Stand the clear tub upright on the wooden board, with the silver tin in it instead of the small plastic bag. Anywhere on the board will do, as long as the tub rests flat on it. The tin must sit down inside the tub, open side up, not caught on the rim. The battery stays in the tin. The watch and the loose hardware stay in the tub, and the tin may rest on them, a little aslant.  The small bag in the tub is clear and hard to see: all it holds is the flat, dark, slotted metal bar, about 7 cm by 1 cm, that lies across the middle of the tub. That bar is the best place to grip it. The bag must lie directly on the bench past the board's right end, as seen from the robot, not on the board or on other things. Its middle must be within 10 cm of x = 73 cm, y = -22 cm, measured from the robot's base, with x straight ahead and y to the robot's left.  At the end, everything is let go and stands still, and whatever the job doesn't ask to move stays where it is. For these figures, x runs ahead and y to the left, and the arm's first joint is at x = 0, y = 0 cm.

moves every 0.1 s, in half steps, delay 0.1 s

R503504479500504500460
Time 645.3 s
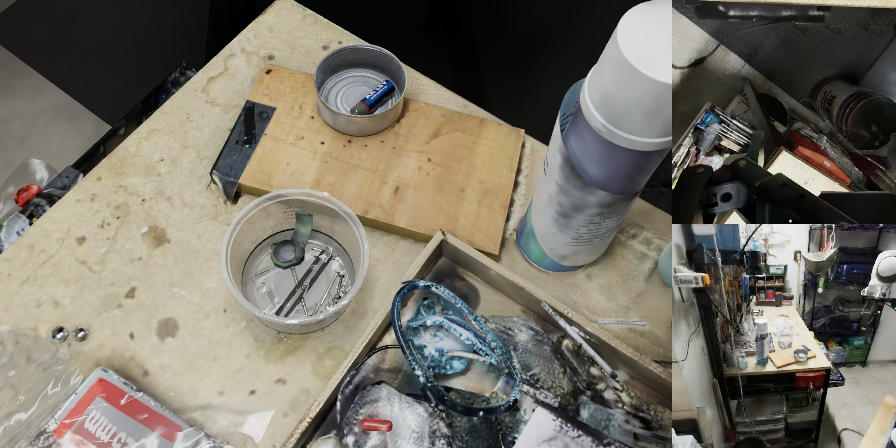C563 R483584422520598503598480501089e509511533

R505510458500506503460
R508514428500510503460
R511518407500514503460
R512516400500516503460
R511514396500516503463
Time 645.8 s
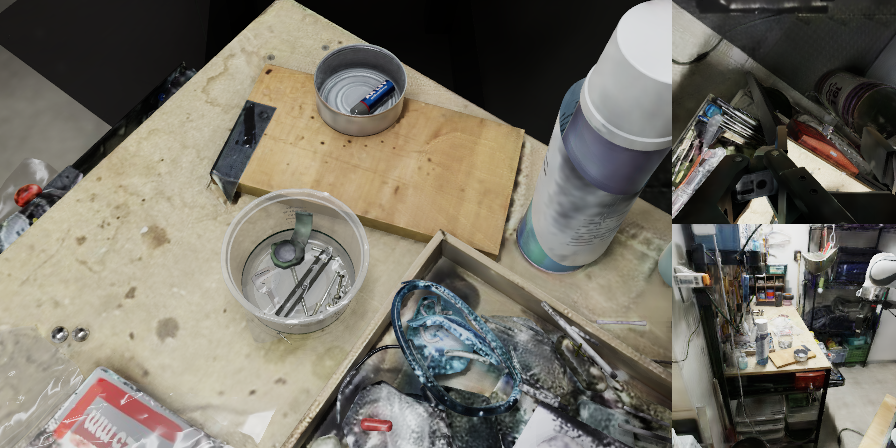C563 R484587415518598501598482497053e509509528

R510514391500516503473
R510514389500516503482
R509508414500514500491
R508508413500514500500
R509508408500514500500
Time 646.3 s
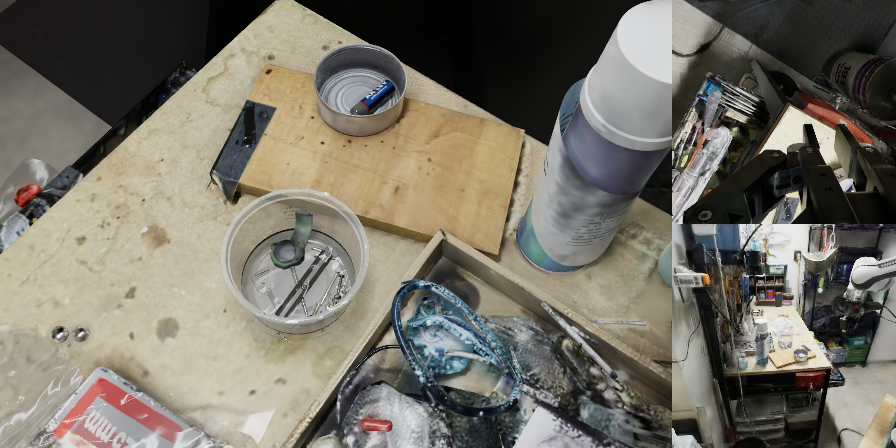C563 R486591399516599500598484489020e508504513

R510510397499516501500
R510506416499512501500
R509510411500514503500
R509510406499516501500
R511512396499516501500
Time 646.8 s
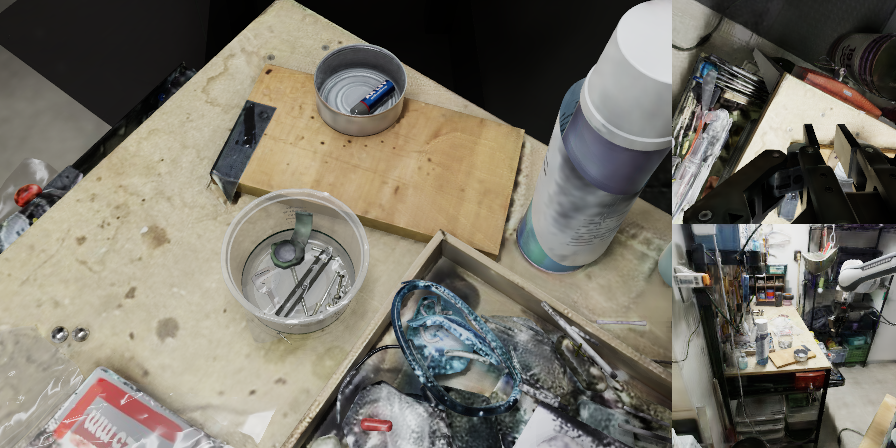C563 R487593385514599498597486482020e507502500

R510508416499512501500
R509512411500512500500
R511512404499514501500
R511512393499518501500
R510510413499514501500
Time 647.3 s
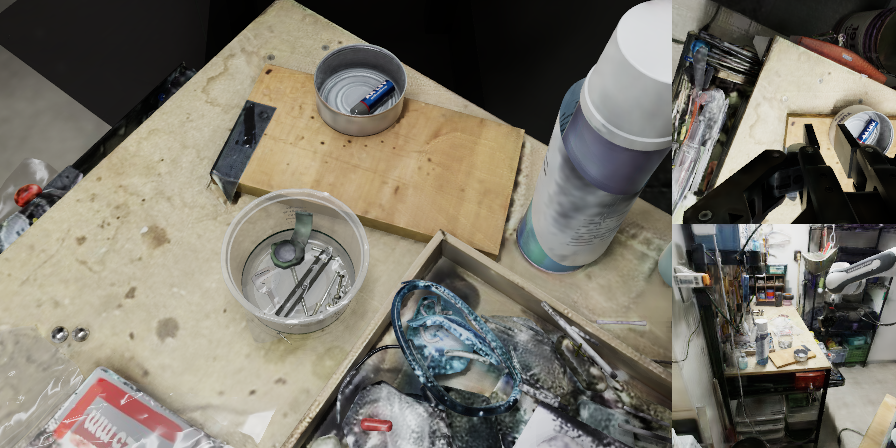C563 R489596371512599497596488474020e508502487

R510512410499514501500
R511514404499514501500
R513514394499516501500
R510510413497512500500
R510512410497514500500
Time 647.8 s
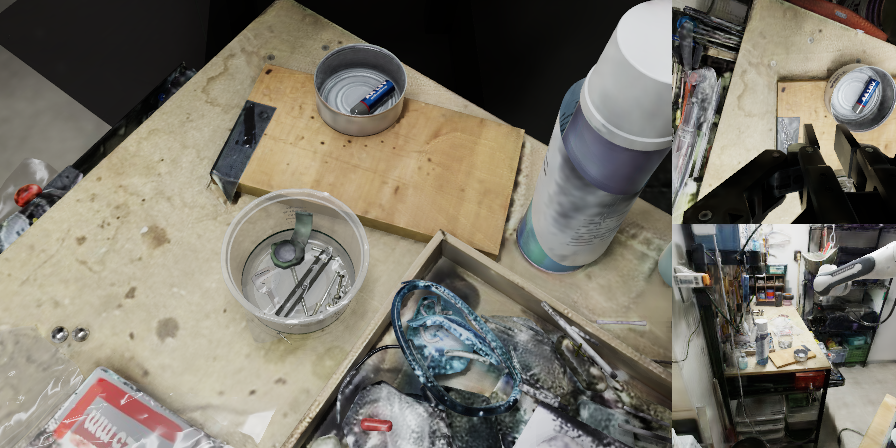C563 R490599357509600496594490467020e509505474

R511512404497514500500
R511512393499516501500
R510510413499512501500
R512514409499514501500
R514516404499514501500
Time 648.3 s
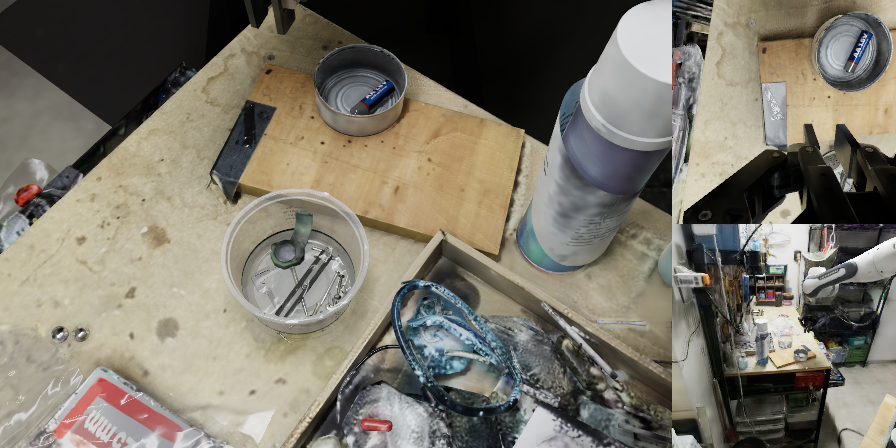C563 R491602343507600495592492461020e509509462

R513516394499516501500
R512512414499512499500
R512518411499514499500
R512520409500514500500
R514524402500516500500
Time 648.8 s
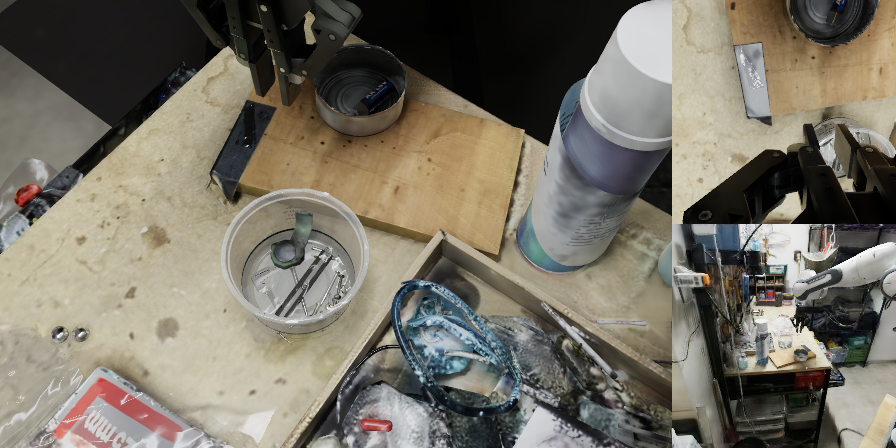C563 R493606329504600493588493454020e510516450

R515530400500516500500
R516534407503516500500
R513532419503514500500
R510520440501510499500
R508514449503506497500
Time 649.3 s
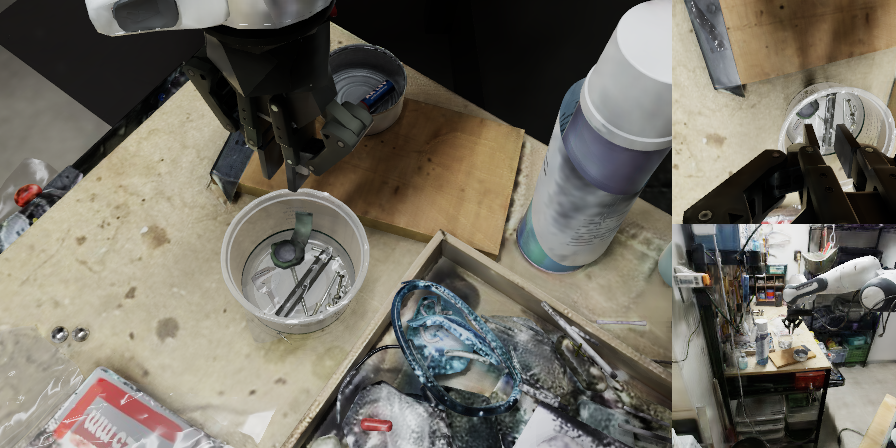C563 R494613315501600492584495447020e511525438

R509510459502504496500
R508508464502504496500
R506508468
R504508472502504496500
R504502480503502495500
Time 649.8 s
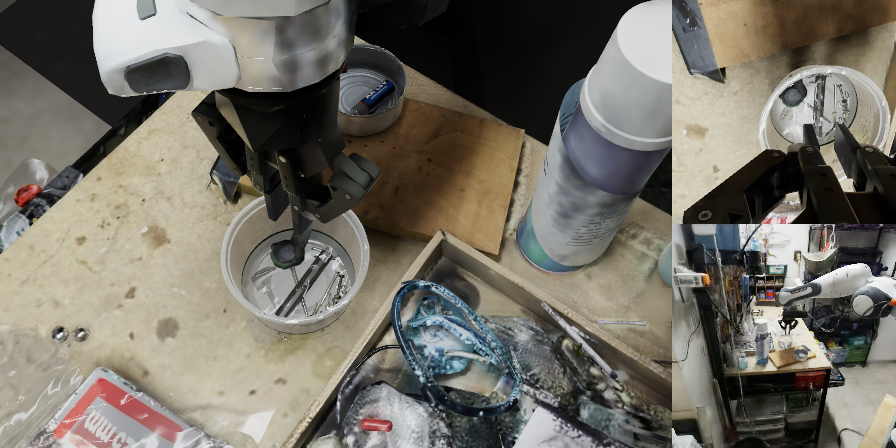C563 R495616308500600491584495446020e512532432

R502502482503502495500
R502502482503502495500
R503504479
R502504482
R504502486
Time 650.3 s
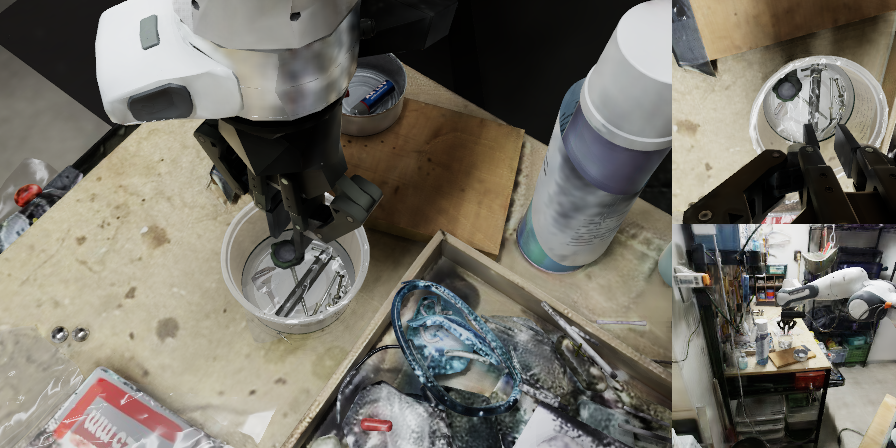C563 R496617306500600492584495446020e511535429

R503498492
R503496495502504496500
R503494497502504496500
R503494497
R501496499
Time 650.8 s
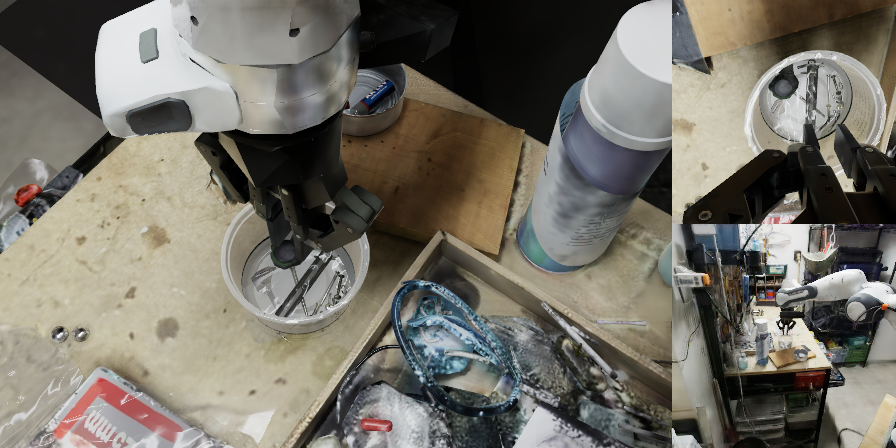C563 R496618304501600492583495445020e511537428

hold
hold
hold
hold
hold
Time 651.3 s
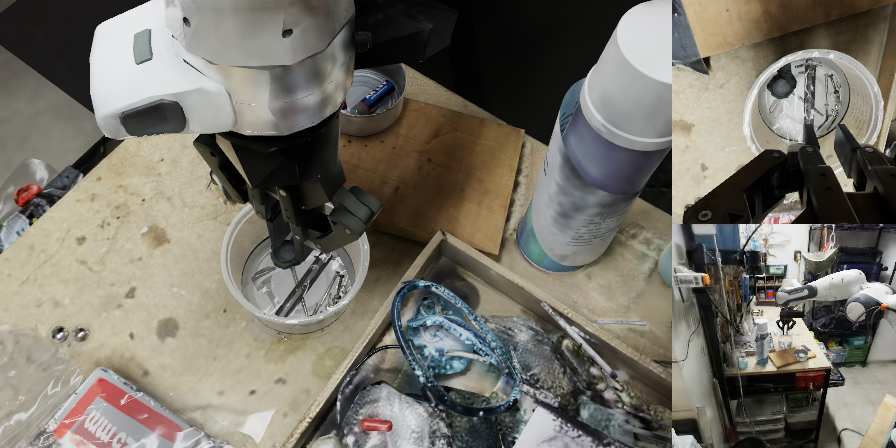C563 R496617304502600493583494444020e511538428

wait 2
R499518499500496500500
R497538497
R496556496501492501500
R496566493499490501500
R496554490497490503500
R495546488496490501500
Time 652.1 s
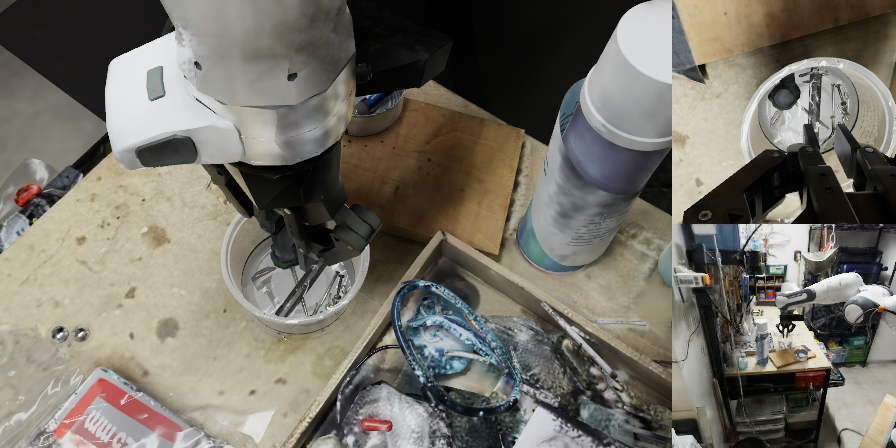C563 R496624305502600495583496445020e511540426

R495538491496492501500
R495532491496492501500
R496524493496494501500
R496520493496494501500
R498520491494494500500
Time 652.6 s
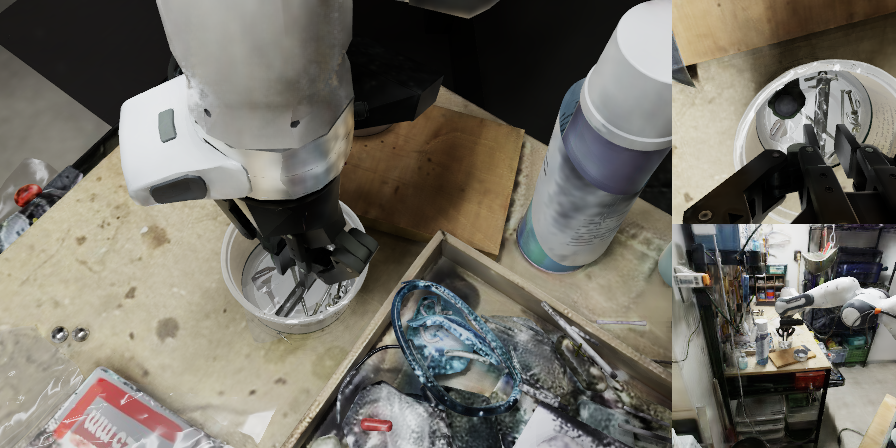C563 R496631304502600496584496446020e511543424

R498520491494494500500
R498520491494494500500
R497520494496494501500
R497518494496496501500
R497514494496496501500
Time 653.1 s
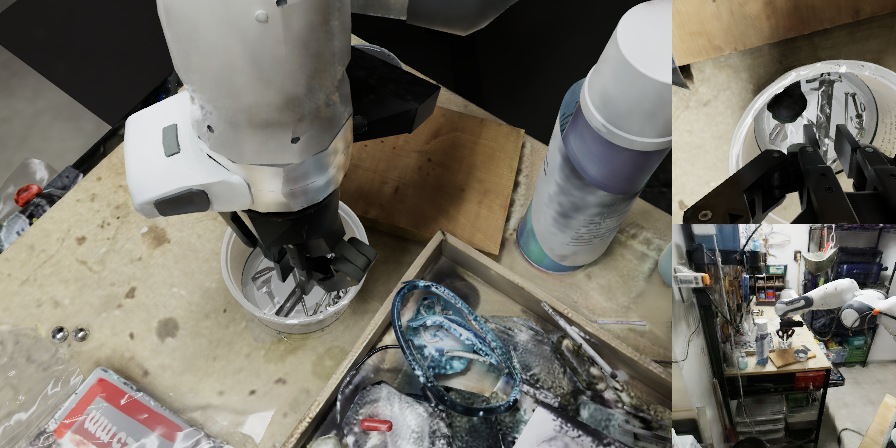C563 R496634304502600496584496447020e510544424

R497510494494496500500
R499506493494496500500
R497504494494496500500
R499504496496494501500
R499504496496494501500
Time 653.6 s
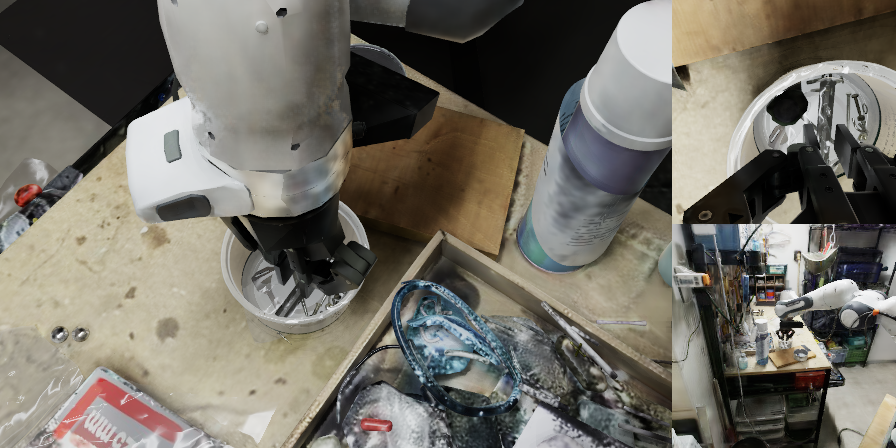C563 R496635303502600495584496447020e510544423

R499504499496496501500
hold
hold
R501496504
R504494504
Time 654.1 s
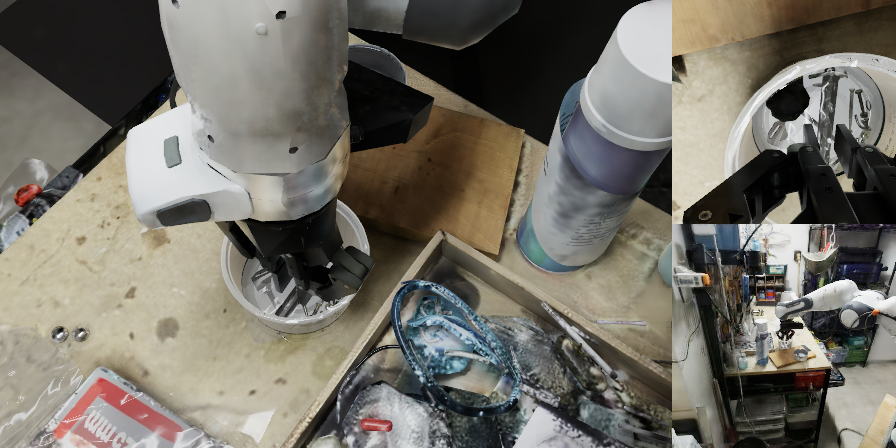C563 R495636302501600493585495448020e510544423

R504492504
R504494504
R501496504
hold
hold
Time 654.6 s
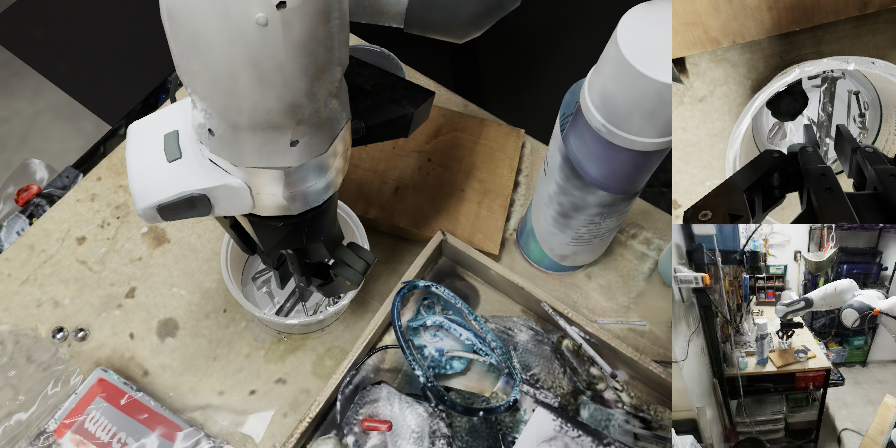C563 R495635303502600493585495448020e511544424

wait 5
R499502499
R500504497
R500506497
R500510497
R500512497
R500514497
R499516496
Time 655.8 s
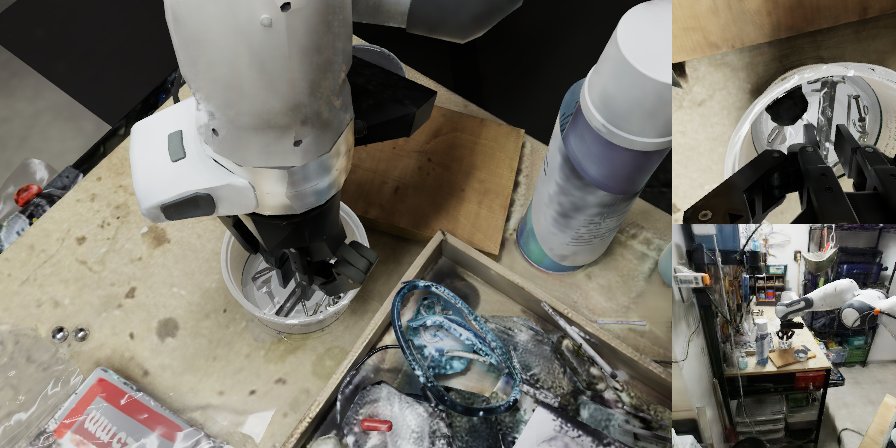C563 R496636303502600493586495448020e511543424

R499516496
R497516494
R499518493
R499518493
R499520493
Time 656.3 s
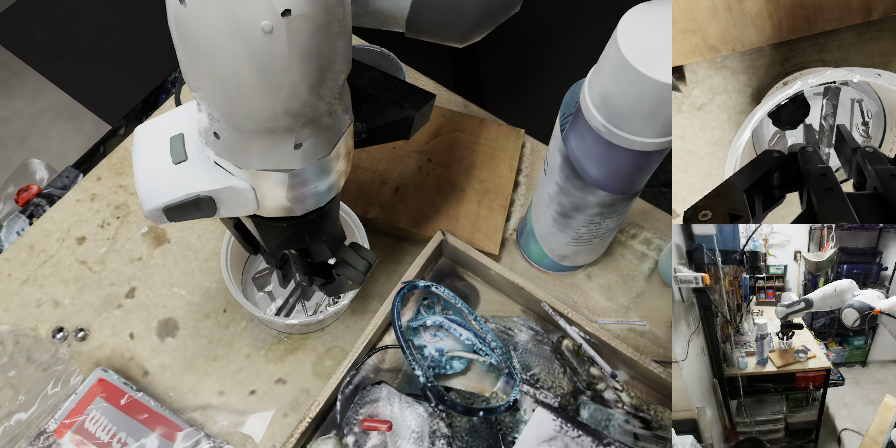C563 R496637304502600493585495448020e511543424

R499522493
R499524493
R500500500
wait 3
R500502500500500500490
R500502500500500500490
R500502500500500500493
R499504501
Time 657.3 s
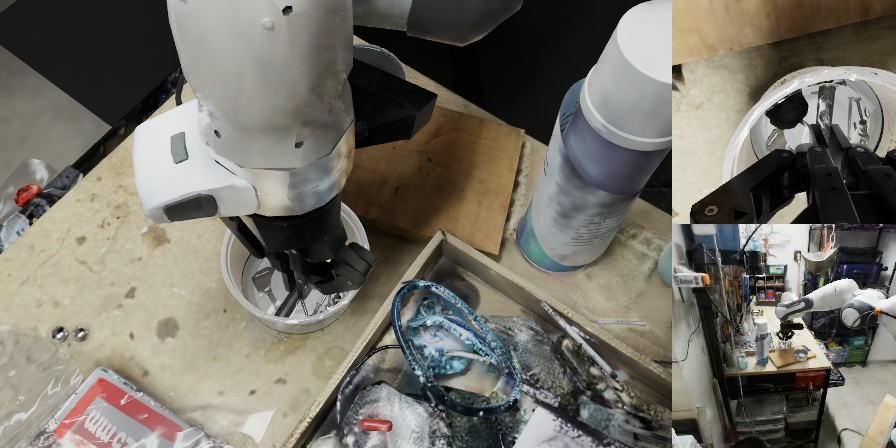C563 R496637303502600493585495448010e511543424

R499504501
R499504501
R499504501
R499504501
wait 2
R499496501
R499488501
R498464504
R498440504
R500406506
R504378510
R504376510
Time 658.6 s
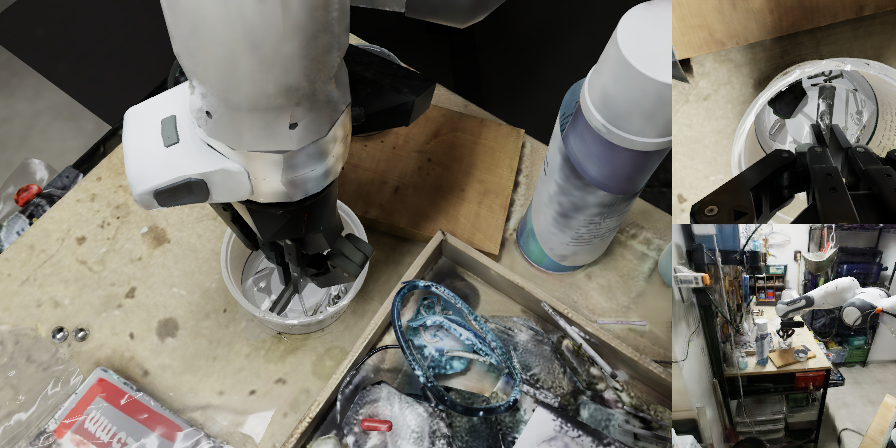C563 R495631303501600492585495448011e511541425

R504384510
R501422507
R501456504
R499480501
R499488501
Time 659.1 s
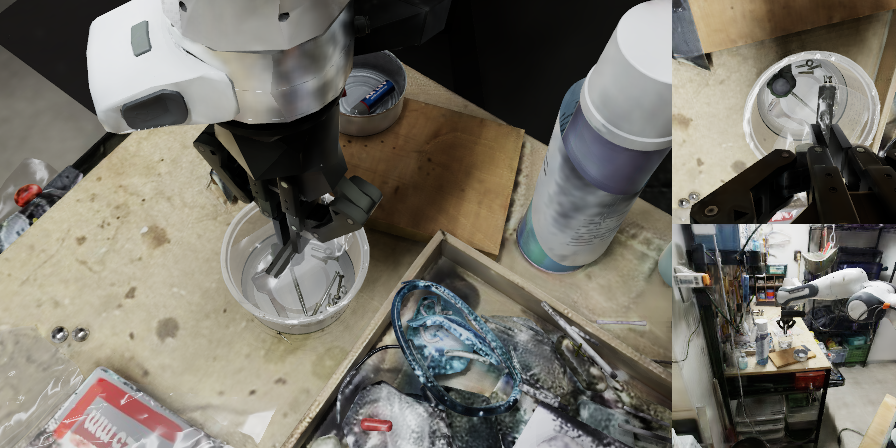C563 R496616305503600492585493448011e511536429

R497488500
R497488500
R497488497
R496490496
R495496494
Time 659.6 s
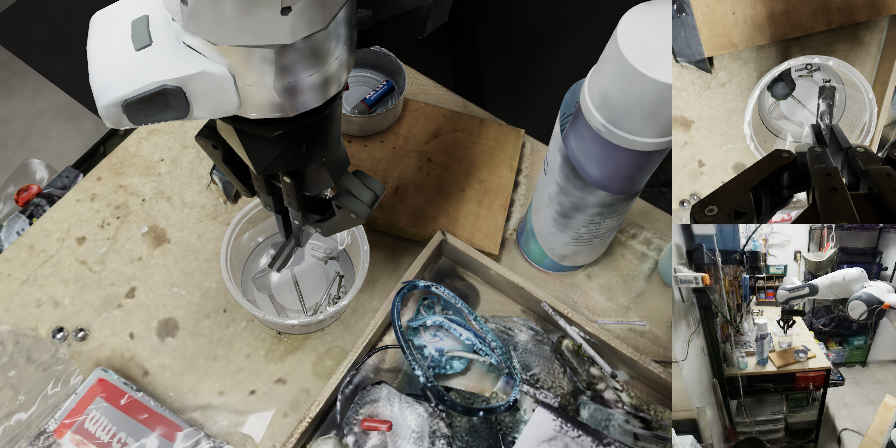C563 R497615305503600493586494449011e511536429

R493502495
R495506497
R496504498
hold
hold
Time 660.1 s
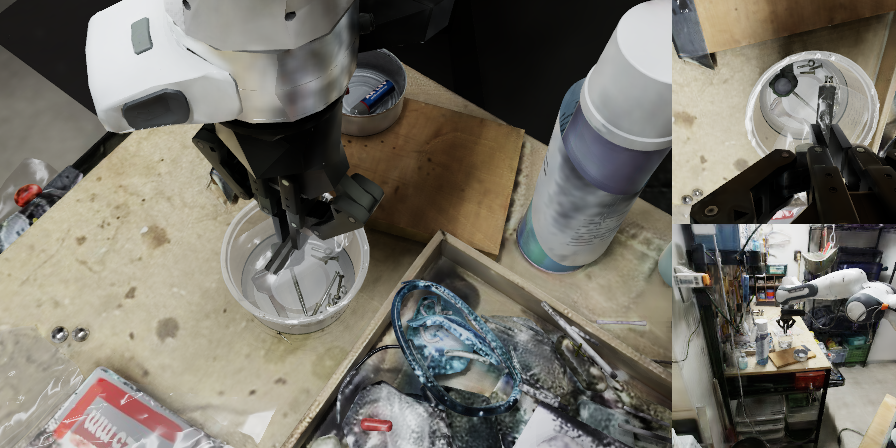C563 R496615305501600493586495449011e511537428

hold
hold
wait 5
R481500506
R460498512
R434498519
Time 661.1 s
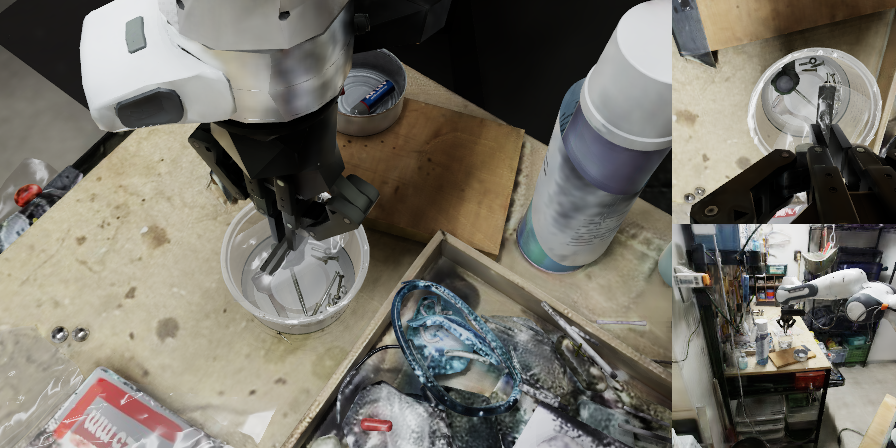C563 R495615305501600493585495448011e510537428

R415496525
R413496529
R415502534
R416506535
R419510535
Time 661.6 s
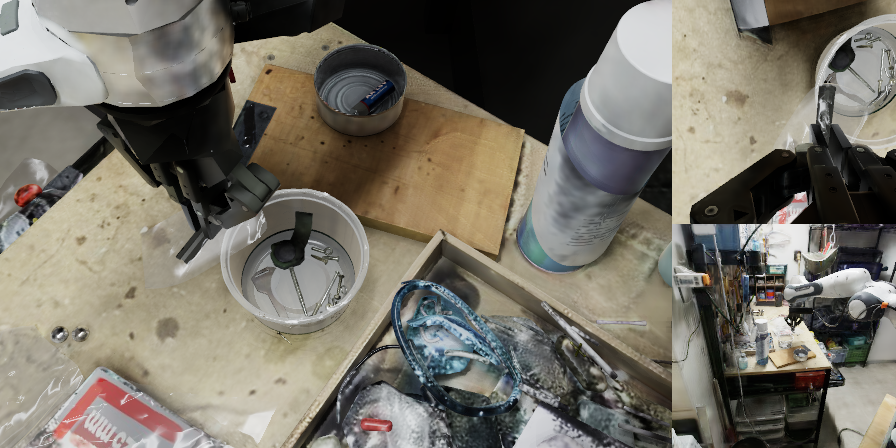C563 R478615307500600493584496446011e505537429

R426530531
R436548528
R449560521497496497500
R461570513495496497500
R473572506495496497500
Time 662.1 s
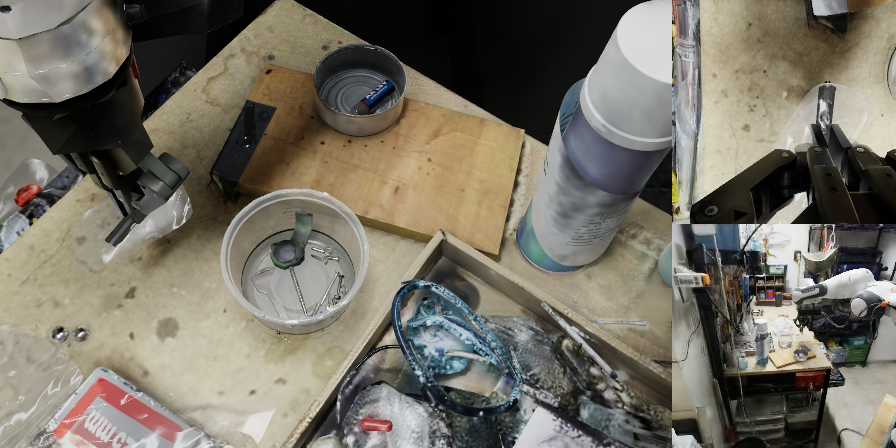C563 R463621313500600496585498447011e500537429

R480568502493496495500
R487552498493496495500
R493542495493496495500
R497536494493496495500
R499532493493498495500
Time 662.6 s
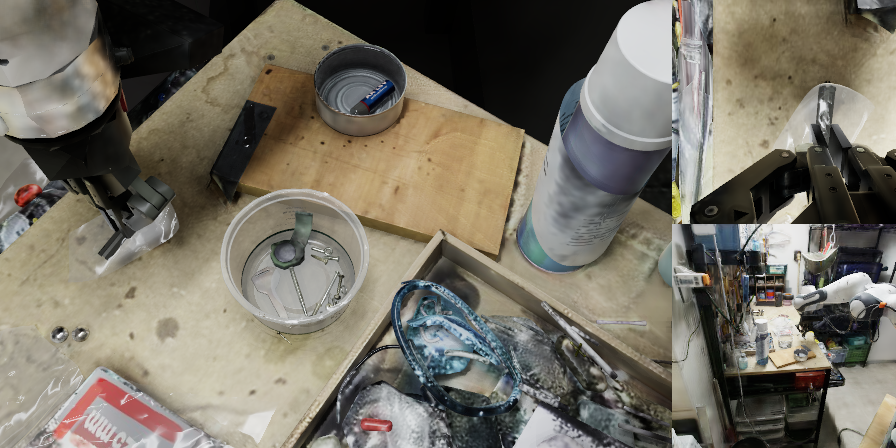C563 R459631315500600496585498447011e498539428

R499530493493498495500
R499528493493498495500
R499522493493498495500
R499522493492496497500
R500524492492496497500
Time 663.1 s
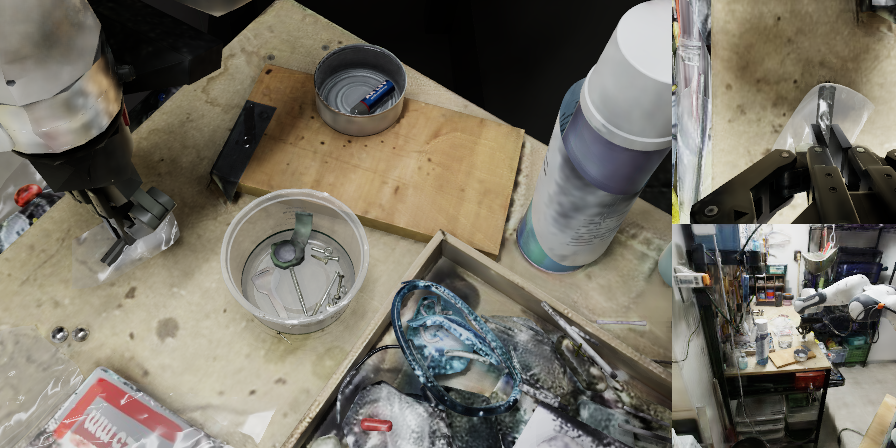C563 R458635315500600497585499447011e498540427

R502524493493496495500
R503520495493498495520
R502514493493498495520
R503510492493498495517
R503508492493498495508
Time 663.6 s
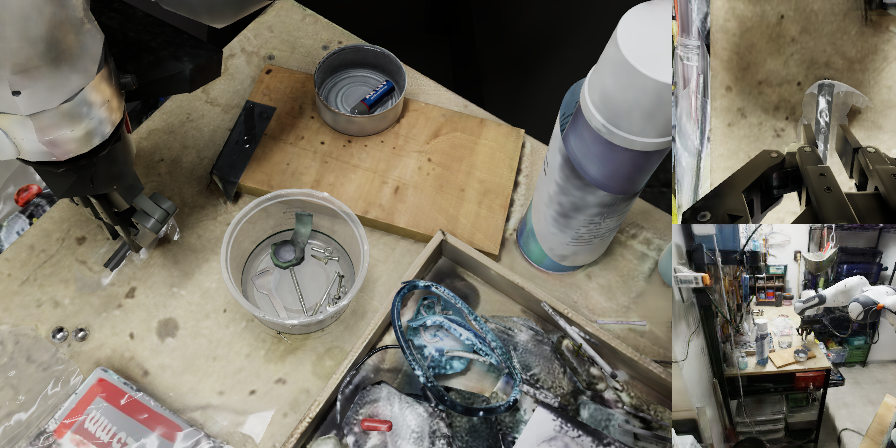C563 R458637315499600497585499447026e498541427

R503508492493498495500
R503508492493498495500
R502508496495498497500
R500506497
hold
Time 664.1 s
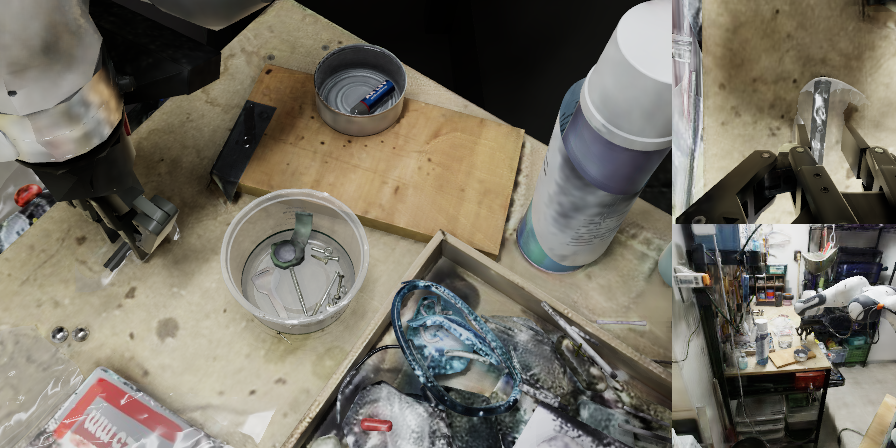C563 R458638314501600494585496448031e498541427

hold
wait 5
R505476506
R511452509
R527416521
R546386536503500500500
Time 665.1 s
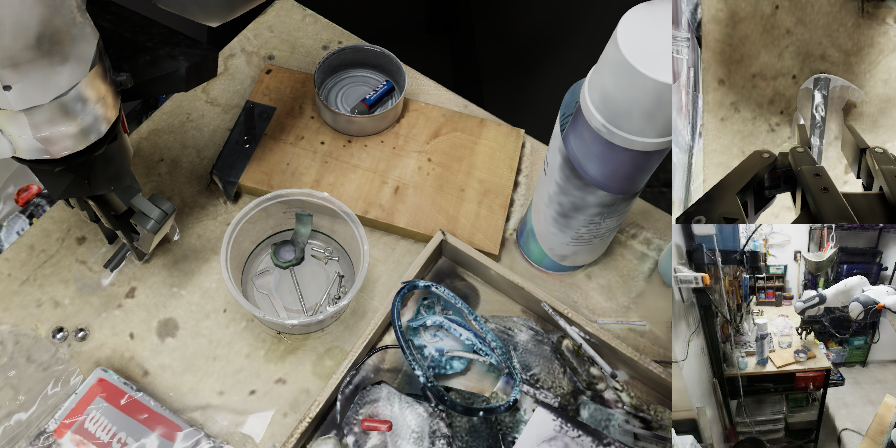C563 R458636313501600492585495448031e498539428

R565394557507500499500
R578412572510500499500
R582438582511502501500
R560464573511504503500
R558480577511504506500
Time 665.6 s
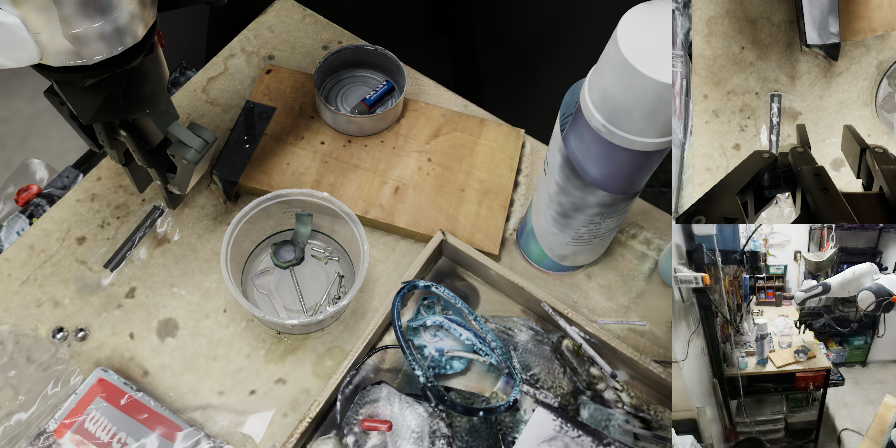C563 R470620318504600492586493450031e503528436

R560490578511504506500
R567494580510502508500
R555492564507502507500
R557490564504502507500
R559488565504504507500
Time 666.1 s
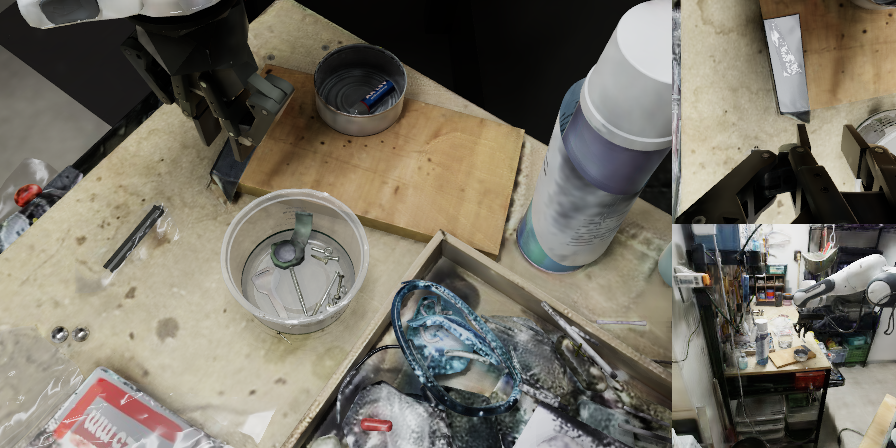C563 R482620329504600496587495450031e508521443

R566490570504504507500
R553488560502502509500
R556488560502502509500
R559488560502502509500
R560490561503502506500
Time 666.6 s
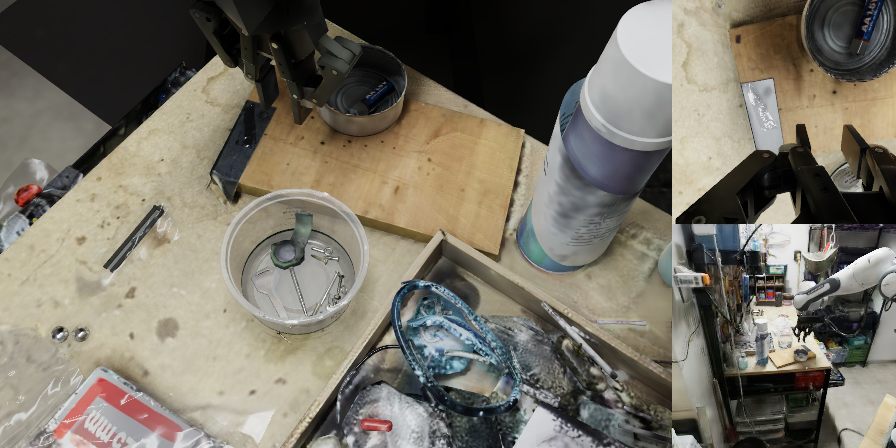C563 R494620338503600498587496450031e511515451

R546490548501502507500
R539492543501502507500
R531496537501502507500
R529498533501502507500
R525498528501502507500
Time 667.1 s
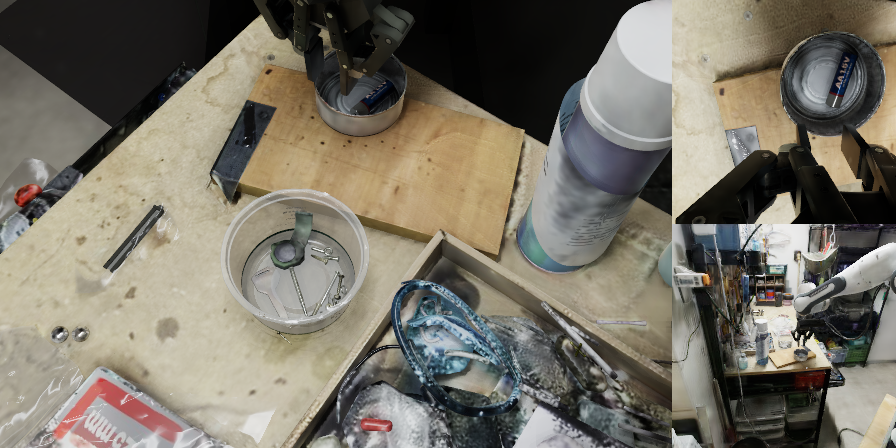C563 R503620345504600500587497450031e513511457

R520496522500502508500
R516496518500502508500
R512496516500502508500
R512498516498502507500
R512498513498502507500
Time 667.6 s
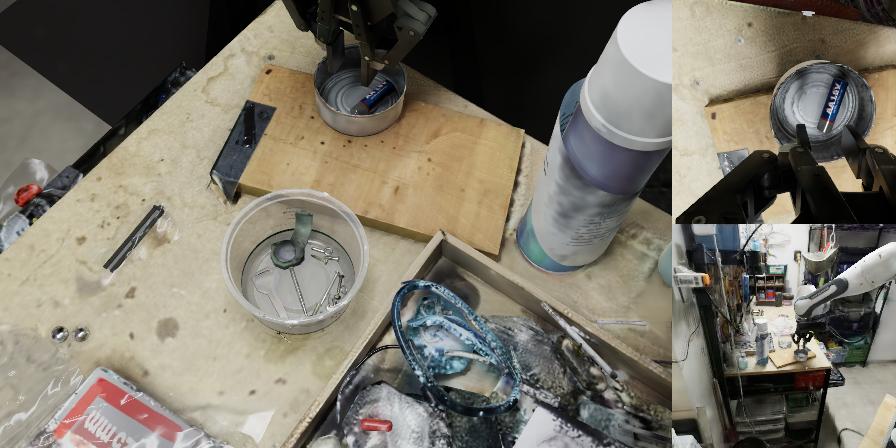C563 R508622349503600501587497450031e514510459

R512498513498502507500
R507494510500502508500
R504492507500502508500
R501490504500502508500
R500488503498502507500
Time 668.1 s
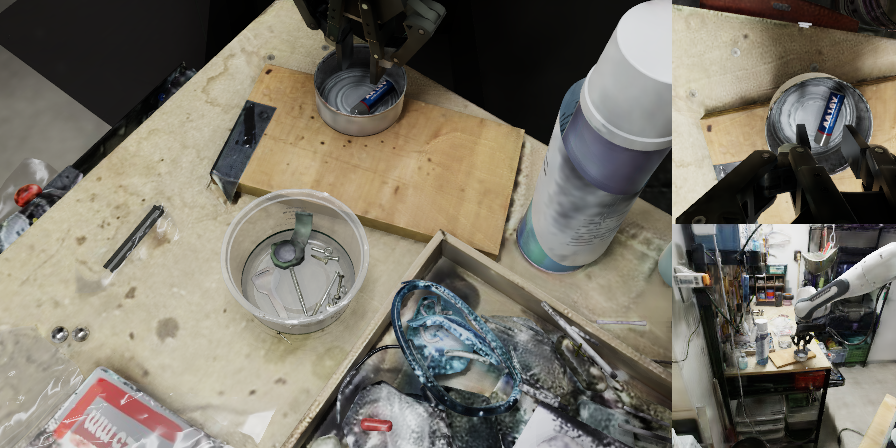C563 R509623350503600501587498450031e514510460

R499488501498502507500
R499488501498502507500
R500490503
R500494503
hold
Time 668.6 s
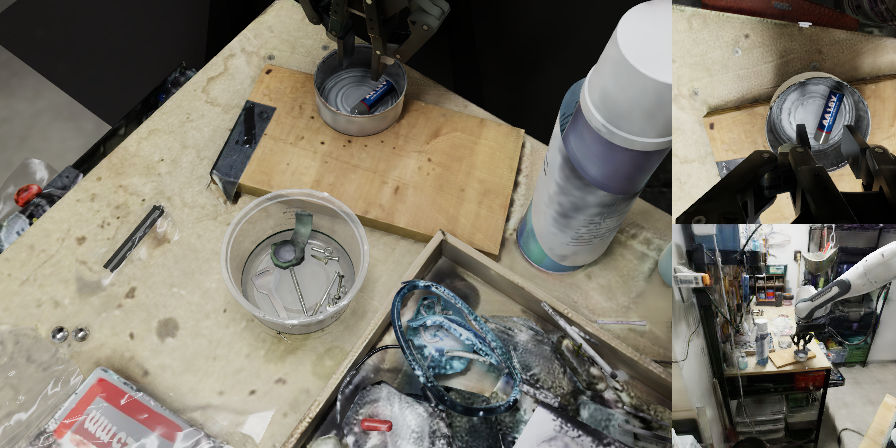C563 R510622350501600500586499449031e514509461

hold
R496502498
R496502498
R497500497
hold
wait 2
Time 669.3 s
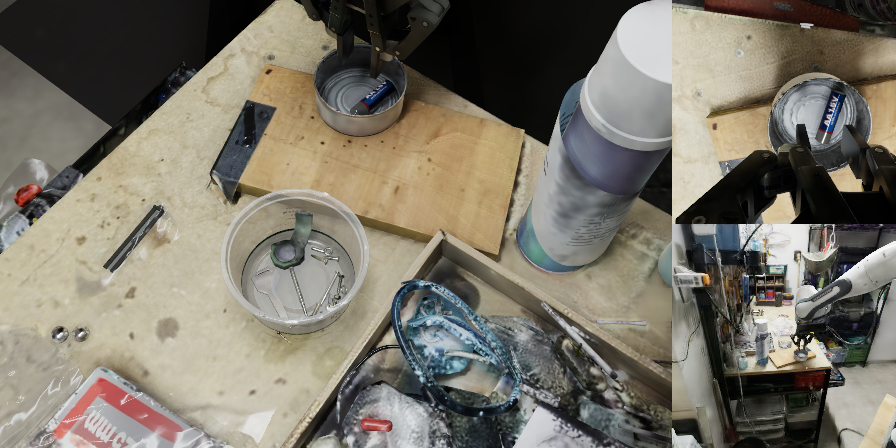C563 R509621351500600500586500449031e514509462

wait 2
R501516499
R500526500
R500530500
R500534500
R499534499
R500532497
R501530499
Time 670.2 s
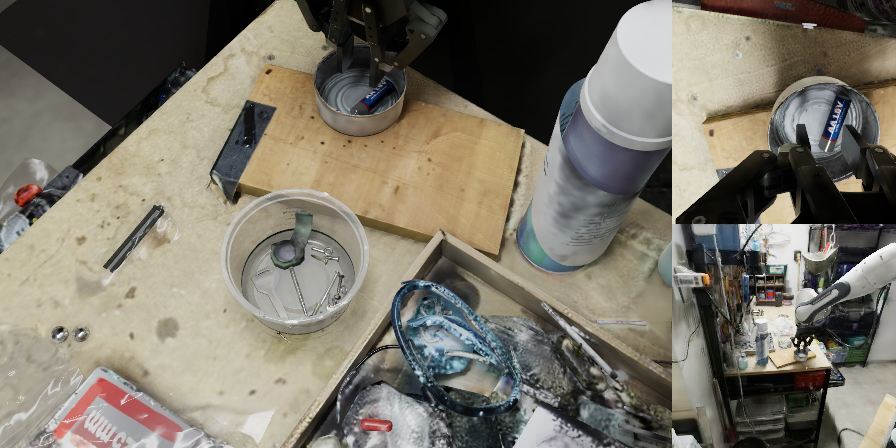C563 R509625351500600500586500449031e514510460

R501524499
R501522499
R501522499
R501520499
R501516499
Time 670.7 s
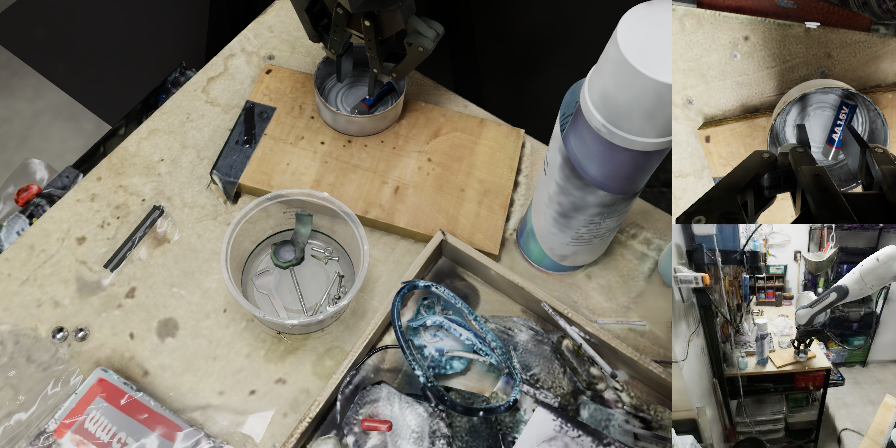C563 R509629351499600500586500449031e515510459

R501512499
R503510497
R503508497
R503506497
R503506497
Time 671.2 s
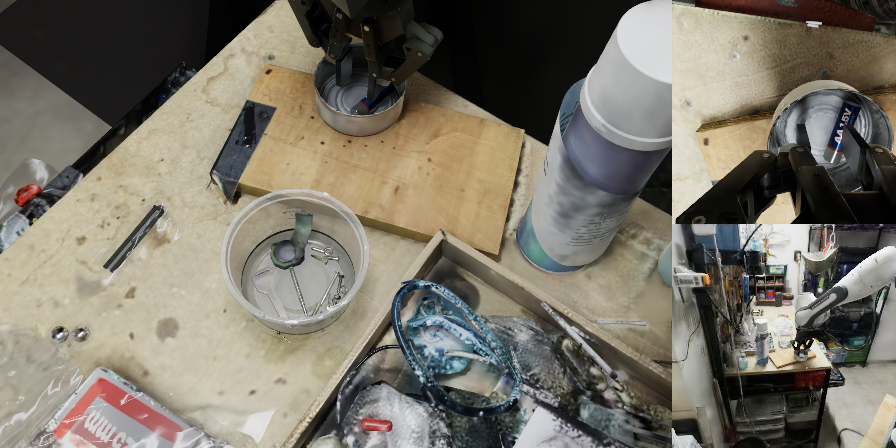C563 R509630351499600500586501449031e515511458

R504502499
hold
hold
hold
hold
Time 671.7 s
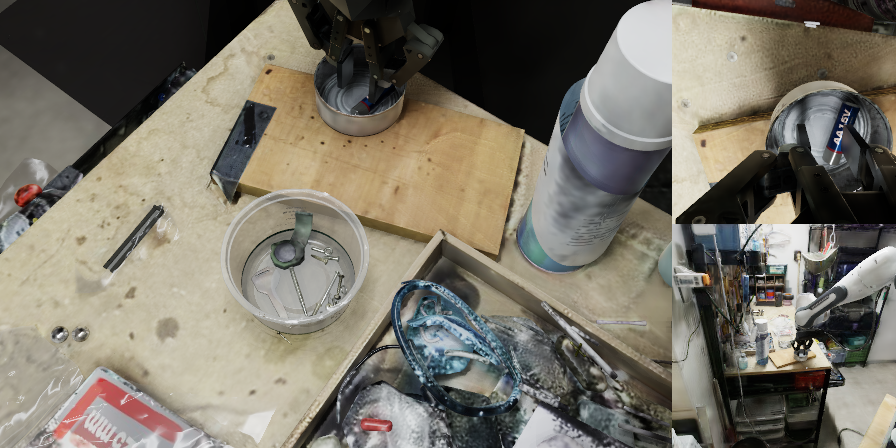C563 R509630351500600499586500449031e515511458

R500502500501500499540
R500502500501500499540
R500502500501500501540
R499498499501500501540
R499494499500500500538
